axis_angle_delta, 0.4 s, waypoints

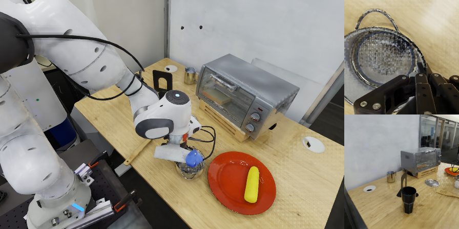R 395 -167 39, 1 -1 -100, -59 80 -1, 4. Camera 107 -468 732, 46 53 -71, 75 -66 0

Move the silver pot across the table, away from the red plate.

position: -0.3 0.9 11.4; rotation: 0.00 -0.01 -1.00 0.5; gripper: 0.0
